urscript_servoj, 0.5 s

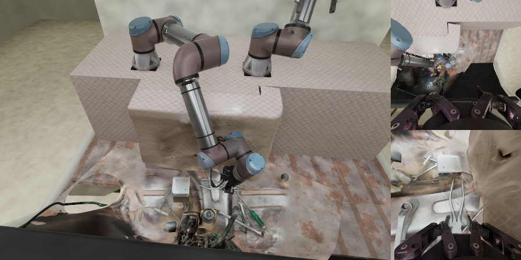R joints 126 -6 57 -119 -97 -50, 486 170 116, -22 -30 -93, -97 8 21, 47. L joints 72 -125 113 -103 -81 -15, 379 358 893, 46 2 -89, 1 100 3, 88. Camera 1117 82 1113, -71 -7 -70, -10 100 0
servoj([2.1909, -0.1108, 0.9876, -2.0725, -1.6934, -0.8679]) # right
rq_move(118) # right
servoj([1.2538, -2.1851, 1.9667, -1.7903, -1.4103, -0.2535]) # left
rq_move(0) # left

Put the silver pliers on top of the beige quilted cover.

servoj([2.1823, -0.0962, 1.0000, -2.1124, -1.6762, -0.8723]) # right
rq_move(116) # right
